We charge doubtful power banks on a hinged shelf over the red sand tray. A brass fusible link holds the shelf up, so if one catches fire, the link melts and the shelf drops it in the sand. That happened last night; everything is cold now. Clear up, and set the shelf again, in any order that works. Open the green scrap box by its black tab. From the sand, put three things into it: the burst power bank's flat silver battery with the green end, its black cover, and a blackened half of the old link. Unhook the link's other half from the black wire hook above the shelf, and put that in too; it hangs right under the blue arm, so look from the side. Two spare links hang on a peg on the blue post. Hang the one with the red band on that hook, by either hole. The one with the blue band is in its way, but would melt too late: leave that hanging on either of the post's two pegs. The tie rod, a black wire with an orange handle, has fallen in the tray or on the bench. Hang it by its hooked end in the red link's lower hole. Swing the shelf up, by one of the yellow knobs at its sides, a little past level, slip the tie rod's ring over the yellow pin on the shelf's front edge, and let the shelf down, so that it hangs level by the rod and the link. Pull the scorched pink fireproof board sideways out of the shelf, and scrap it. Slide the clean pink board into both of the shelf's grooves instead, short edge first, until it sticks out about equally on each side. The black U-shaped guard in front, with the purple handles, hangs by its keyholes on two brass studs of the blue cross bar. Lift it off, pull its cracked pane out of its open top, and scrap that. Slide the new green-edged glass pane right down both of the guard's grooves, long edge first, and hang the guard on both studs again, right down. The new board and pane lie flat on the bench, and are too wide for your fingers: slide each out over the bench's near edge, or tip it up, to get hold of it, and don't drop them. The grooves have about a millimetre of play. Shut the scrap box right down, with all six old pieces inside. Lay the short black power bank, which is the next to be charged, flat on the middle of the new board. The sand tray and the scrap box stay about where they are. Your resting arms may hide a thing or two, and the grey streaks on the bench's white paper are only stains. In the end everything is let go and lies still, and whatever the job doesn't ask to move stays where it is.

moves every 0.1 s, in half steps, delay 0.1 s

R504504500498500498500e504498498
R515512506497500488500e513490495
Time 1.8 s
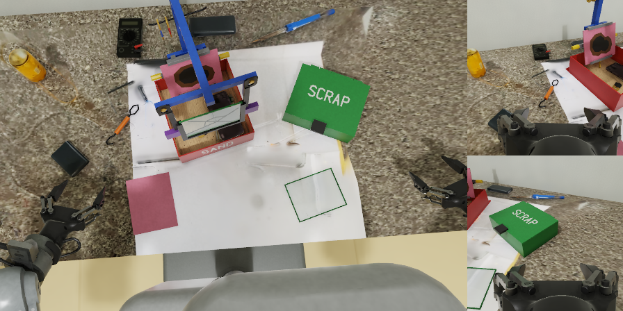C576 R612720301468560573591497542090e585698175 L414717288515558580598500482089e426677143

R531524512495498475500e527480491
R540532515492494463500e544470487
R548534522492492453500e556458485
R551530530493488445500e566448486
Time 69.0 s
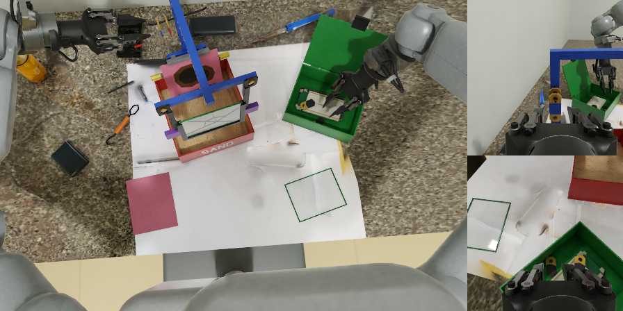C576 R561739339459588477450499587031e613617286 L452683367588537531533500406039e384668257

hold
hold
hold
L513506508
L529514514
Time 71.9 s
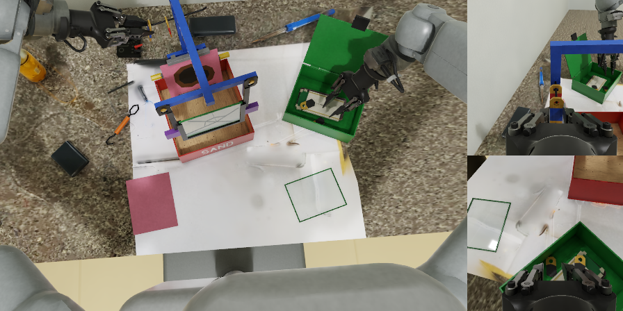C576 R561739339459588477450499587031e613618286 L454685368579555528533501406022e383660262

L489498495e487478494
L487496494e485474494
L484498496
L488500497
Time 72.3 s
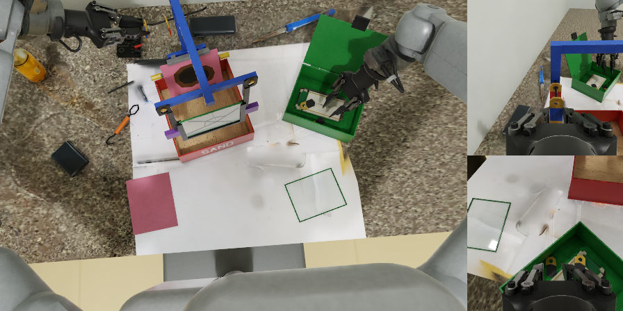C576 R561739339459588477450499587031e613618286 L452685368578556528533500406022e381657261

L488500497
L490500497
L494500497
L496498498e494488497
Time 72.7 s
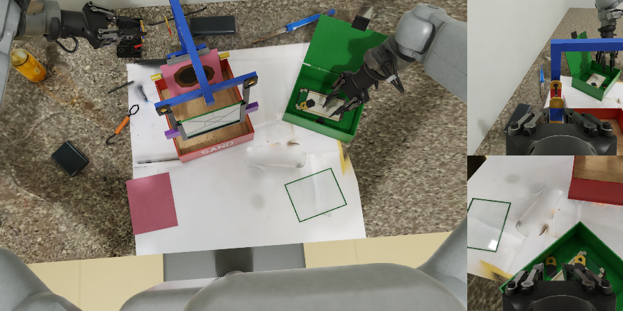C576 R561739339459588477450499587031e613618286 L450685367578556528533500406022e380656260

Le494488499
hold
hold
hold
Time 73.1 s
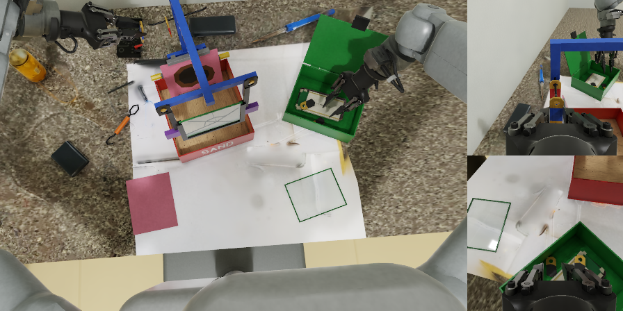C576 R561739339459588477450499587031e613618286 L450685367578556527533500406022e379655259

R475486507499504508500 L510498471501500492500
R450472514496506516500 L519496444502500482500
R438466517494508517500 L523502426503502478500
R458480511495504509500 L520502450502502486500
R456478511495504511500 L537512478501502492500
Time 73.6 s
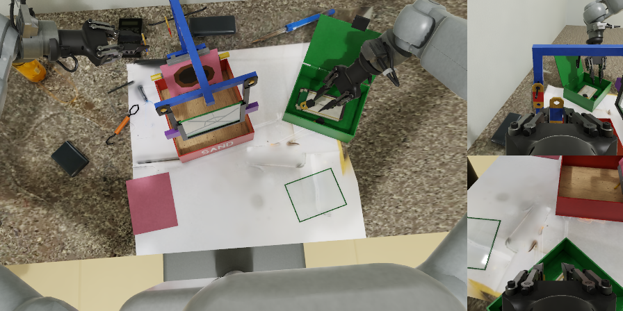C576 R552734342450584477455497589031e612619287 L453684358584546529533498406022e375658251

R446472514494506515500 L557516499501502490500
R435466518494506517500 L571524498502504486500
R458480511497502510500 L544516499501502490500
R458480511497502510500 L544514505499500494500
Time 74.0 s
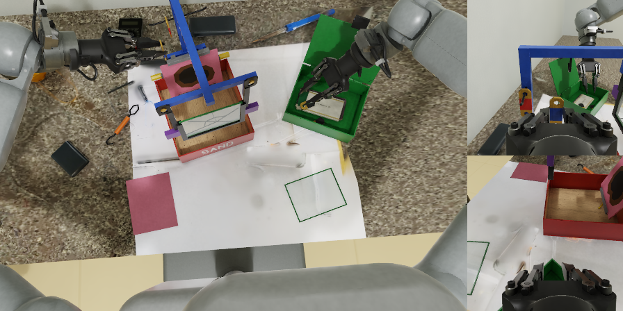C576 R542728344441577476459496591031e610620289 L463687357587540528532497405022e377663251

R446472512494506513500 L556514517501500494500
R436466514494506517500 L574520517501502492500
R457478509497502512500 L547518512e528532519
R456480511497504512500 L518508504e515520506
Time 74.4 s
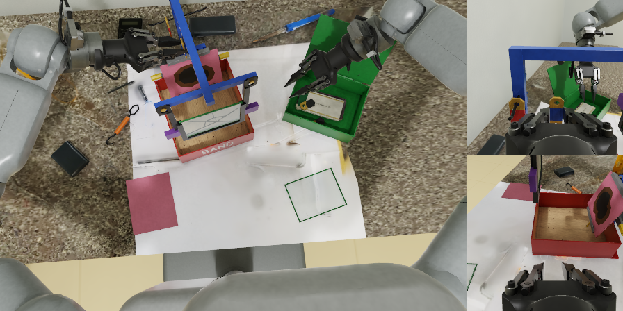C576 R532723347433571476463495593031e608622291 L474689360589536528532497405022e381667254

R442472513494506515500
R434466514494506517500
R457480507495502511500
R457480509495504511500
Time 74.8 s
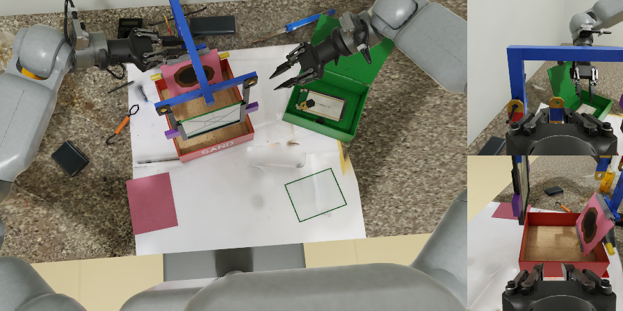C576 R522717350425562477467495594031e606624293 L475690360589535529532497405022e383669255

R446472514494506513500
R432466516494506517500
R454478511497502512500
R457482509497504512505
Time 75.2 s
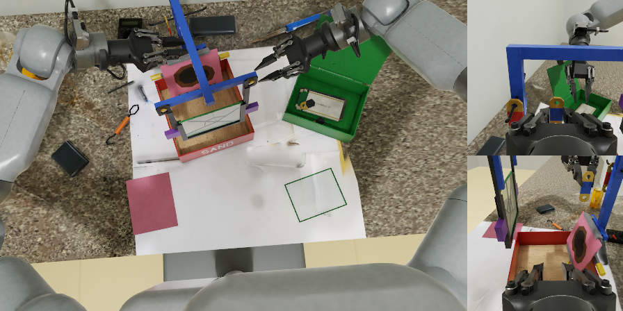C576 R512711352419554478471495596031e603626295 L475690360589535528532496405022e383669255

R446472512494506515505
R432466514494506517500
R455480509497502512500
R455478509497504512500
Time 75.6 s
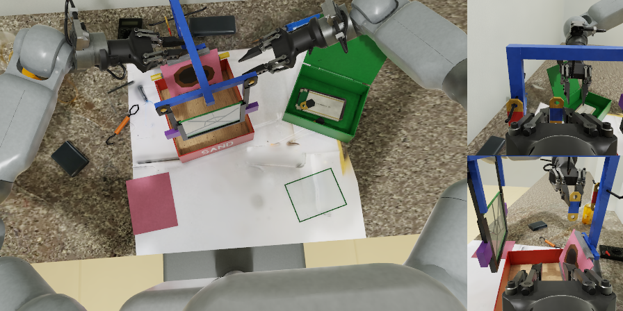C576 R502706355413545480476496597036e601629296 L475690360589535528532496405022e383669255

R446472514494506515500
R436468512494506517500
R453480506495502509500
R463484506495502507500
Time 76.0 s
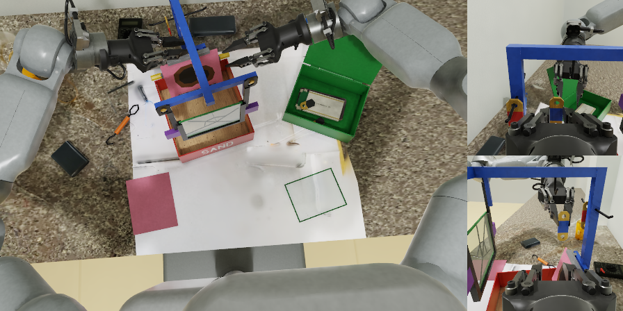C576 R492700358408535482480497598036e598632298 L475690360589535528532496405022e383669255

R465480508497504510500
R465484506497504510500
R471488503497502508500
R475490503497500506500
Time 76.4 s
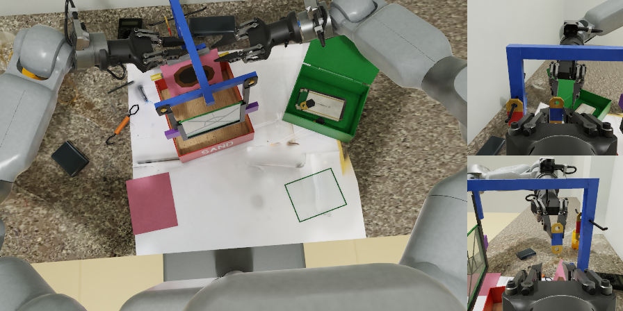C576 R487697359406530484483498598036e596633299 L475690360589535528532496405022e383669255

R479492504
R484494502500500504500
R486494500
R488496501500502504500
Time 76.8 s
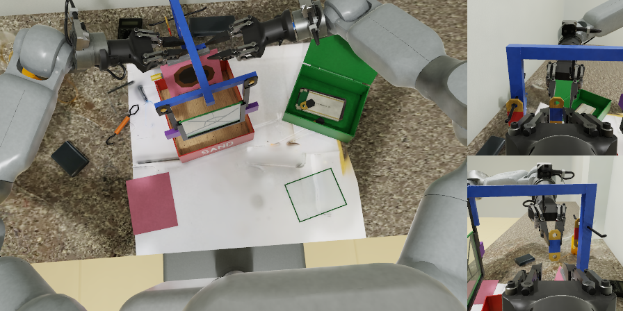C576 R484696360405527484483499599036e594634300 L475690360589535528532496405022e383669255

R486494502
R486494500498500504500
R488494501
R492498497
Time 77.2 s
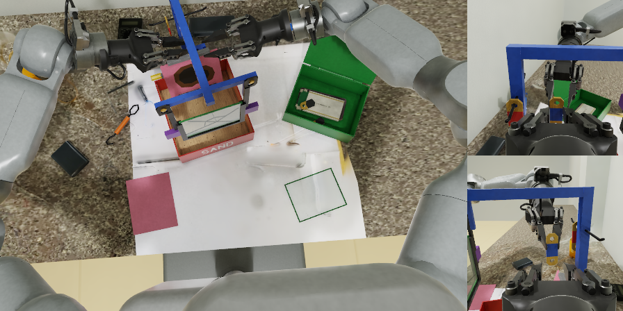C576 R482694361404525485484499599036e594635300 L475690360589535528532496405022e383669255

R496498498
hold
hold
hold
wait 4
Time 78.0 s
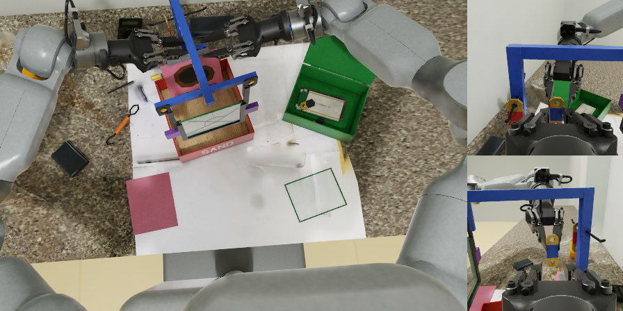C576 R481694360404525485484499599036e593635300 L475690360589535528532496405022e383669255

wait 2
R486504498
R474506497500502500500
R478506495
R483508494
R482510498
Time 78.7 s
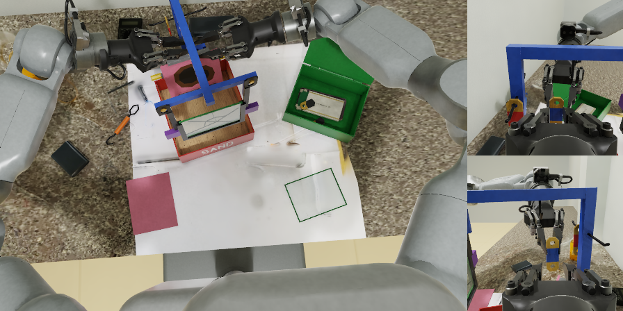C576 R477694360404524485485499599036e592635301 L475690360589535528532496405022e383669255

R480512496500502498500
R488508497
R493506495
R492504499
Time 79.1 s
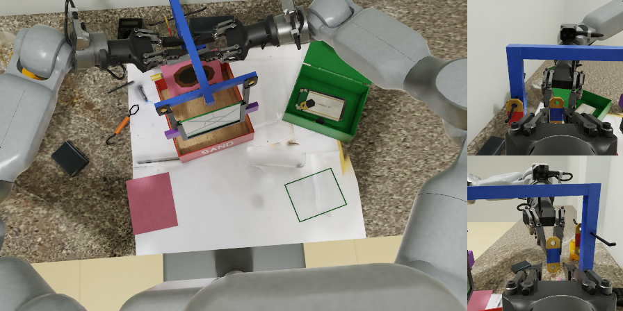C576 R474696359404525486486499599036e591635301 L475690360589535528532496405022e383669255

R488504499
R488504499
R490506499
R492506499
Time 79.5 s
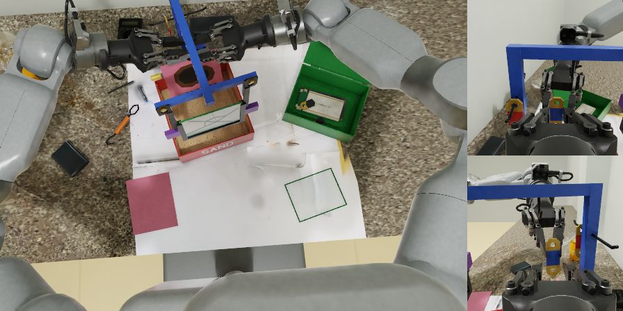C576 R472696359404525486486499599036e590635302 L475690360589535528532496405022e383669255

R494506499
R498506498
R500506498
R500506500500502498494
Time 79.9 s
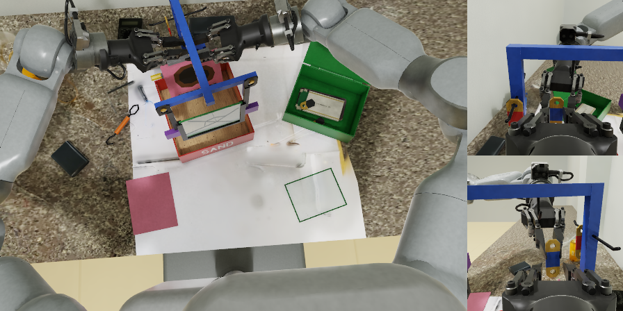C576 R471696359404525486486499599036e590635302 L475690360589535528532496405022e383669255

R502506500500502498494
R504502500500500498487
R506500503500500500487
R504500502500500500487
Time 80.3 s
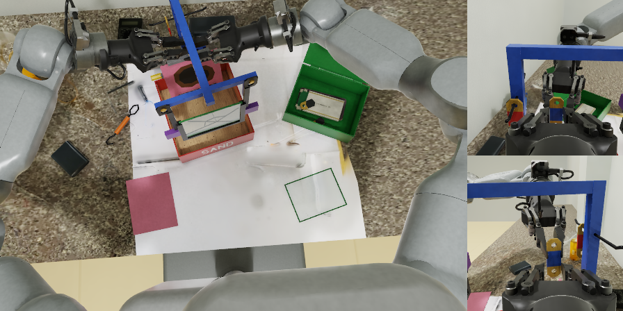C576 R471696359404525487486500599025e590635302 L475690360589535528532496405022e383669255

R502502500500500500487
R502502500500500500494
R502502500500500500494
R502502500500500500494
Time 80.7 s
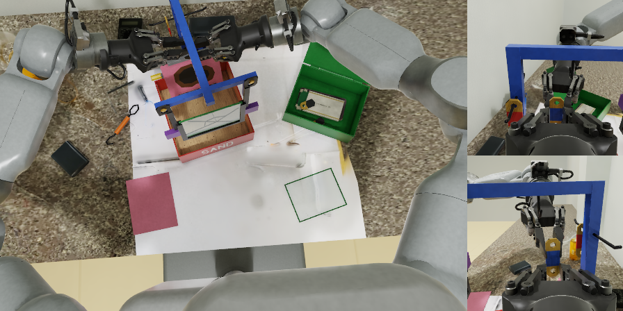C576 R471696359404525486486500599022e590635302 L475690360589535528531496405022e383669255

R502502500500500500504
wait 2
L498502500500500500517
L498502500500500500517
L500500500500500500513
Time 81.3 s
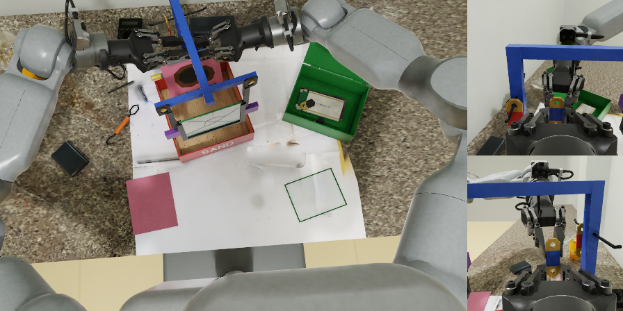C576 R471696359404525486486500599022e590635302 L475690360589535528532496405029e383669255

hold
hold
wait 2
L473490491
L446478483
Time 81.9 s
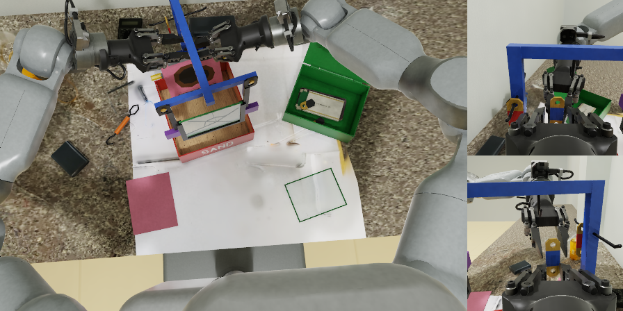C576 R471697359404525486486500599022e590635302 L474689359589535528531496405037e382669254

R524490517502500496500 L455484491
R549482532503500492500 L488494497
R552476540505502493500 L506498497
R552474540505502495500 L504500497
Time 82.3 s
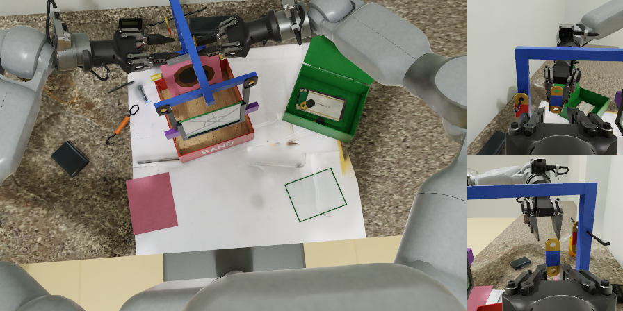C576 R477695362405528486485499599022e590634302 L467687358589535529532496405037e380667252

R554476537503500492500
R550478538503500492500
R543476542505500493500
R536480539503500492500
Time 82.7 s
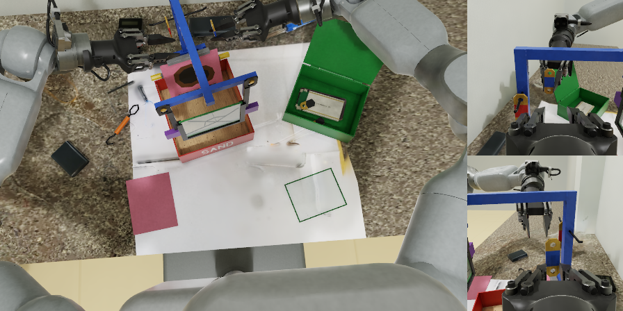C576 R487692368407533486485498599022e591631301 L468687358589535529532496405037e380667252

R528482536503500492500
R504492531505500493500
R485500524503500492500
R476502517503498494500
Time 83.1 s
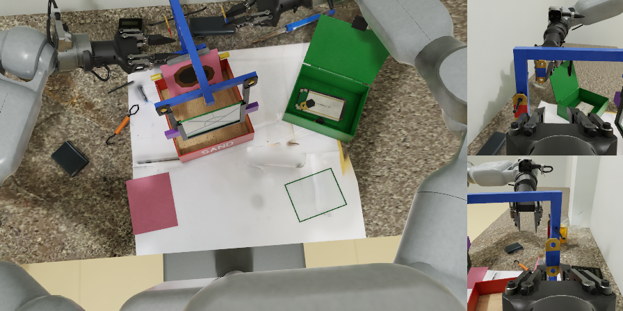C576 R492690375409539488485497599022e588630303 L468687358589535528532496405037e380667251

R478500513
R485502510500498496500
R485504506
R487502507500500496500
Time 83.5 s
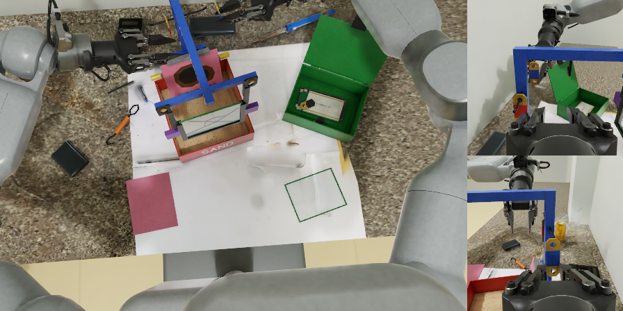C576 R489690378410541487484496599022e583631305 L468687358589535528532496405037e380667252

R487504505
R489500507502498498500
R487498508502498498500
R489500505
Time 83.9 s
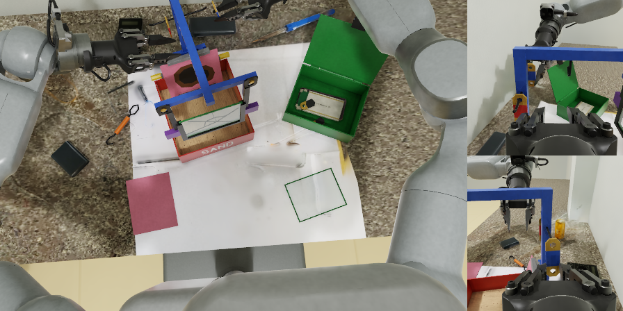C576 R487691380411543488484495599022e580631305 L468687358589535528532496405037e380667252

R492500499
R496500498
R496500498
hold
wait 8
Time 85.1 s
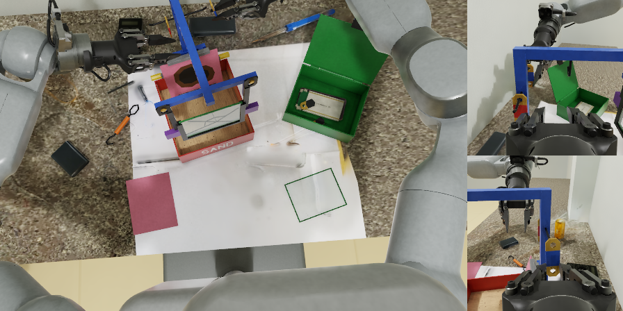C576 R486691380411543487484495599022e579631306 L468687358589535528532496405037e380667252

R496502500
R492502499
R490502497498498500500
R490502497
R488504499
R488504499
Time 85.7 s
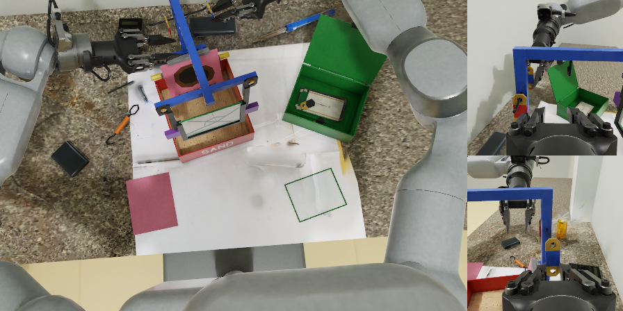C576 R485692379411544486482496598022e577632306 L468687358589535528532496405037e380667252

R488504497500500504500
R486504496497500508500
R486504496497500512500
R486504496497500512500
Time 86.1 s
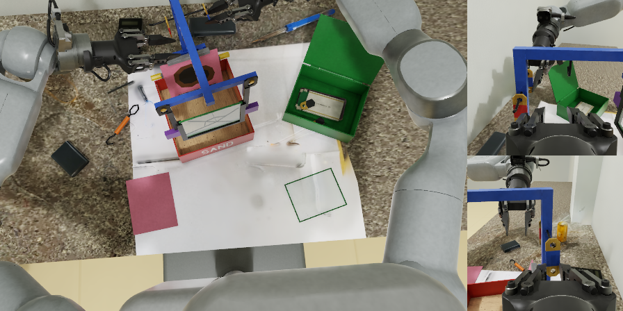C576 R482692378410540485483497598022e576634306 L468687358589535528532496405037e380667252

R488504497495500511500
R488504497494500513500
R492504499499500508500
R492504497499500506500
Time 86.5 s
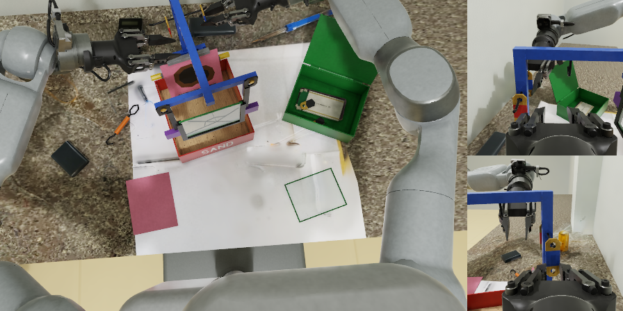C576 R480693377407533484483498598022e574639307 L468687358589535528532496405037e380667252

R492496499499500508500
R492500497497500508500
R492502499497500506500
R490500499497500508500
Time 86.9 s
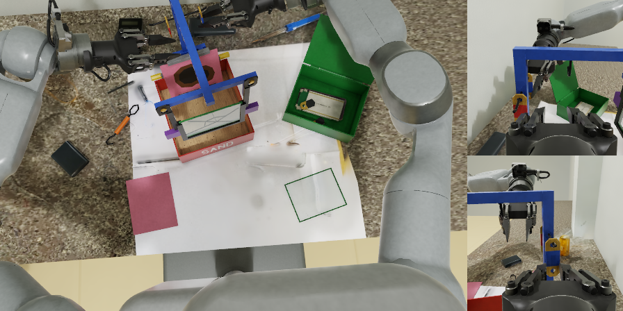C576 R478693377406528483482499598022e573642306 L468687358589535528532496405037e380667252

R492498499499502506500
R496500500
R502498500500500502500
R506498503
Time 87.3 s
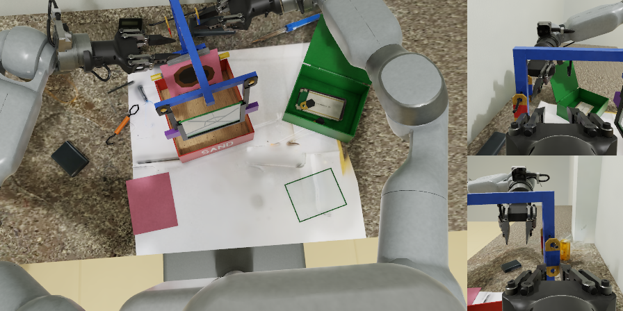C576 R477693376405525483483500598022e573643306 L468687358589535528532496405037e380667252

hold
R500498500500500500514
R500498502500500500514
R500498502500500500512
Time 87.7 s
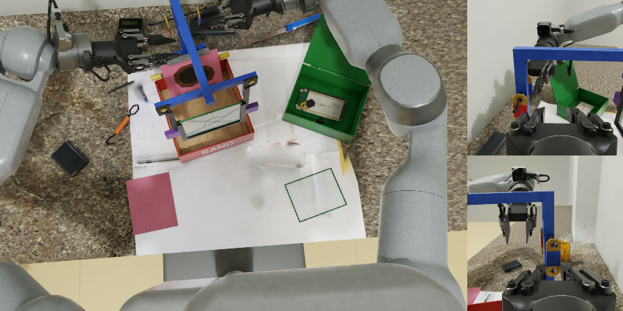C576 R477693376405525483483500598032e572644306 L468687358589535528532496405037e380667252

hold
hold
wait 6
R516496504 L470504496
R530492506 L440506493
